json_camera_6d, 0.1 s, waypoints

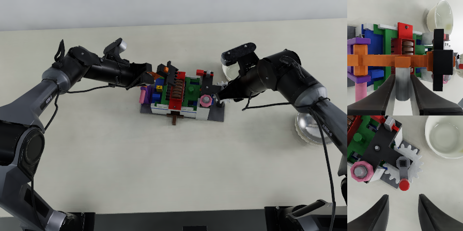R 174 -69 722, -11 9 99, 92 -36 14, 32. L -75 -102 774, 67 8 74, 74 -18 -65, 15. Camera 830, -2 -40 -92
{"right": {"position": [0.174, -0.069, 0.722], "rotation": [-0.373, -0.927, 0.043, 0.922, -0.364, 0.135], "gripper": 0.032}, "left": {"position": [-0.075, -0.102, 0.774], "rotation": [-0.078, -0.980, 0.182, 0.740, -0.179, -0.649], "gripper": 0.015}}

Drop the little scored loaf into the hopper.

{"right": {"position": [0.174, -0.069, 0.722], "rotation": [-0.373, -0.927, 0.040, 0.921, -0.364, 0.136], "gripper": 0.032}, "left": {"position": [-0.053, -0.093, 0.787], "rotation": [-0.074, -0.982, 0.174, 0.741, -0.171, -0.650], "gripper": 0.000}}
